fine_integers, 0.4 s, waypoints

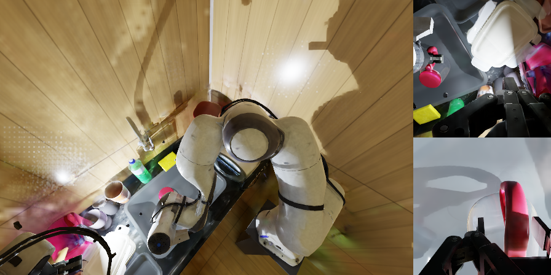R 411 5 73, 42 -25 -87, 47 88 -2, 58. L 382 263 405, 19 -9 -98, 43 90 0, 0. Camera 150 0 921, 43 -43 -79, -71 -70 0
41128,478,7273,6296,25676,-1941,5823,38219,26288,40501,6415,28656,-675,0

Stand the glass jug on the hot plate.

41308,1004,7412,6439,25491,-1676,5731,38216,26281,40501,6416,28659,-676,38
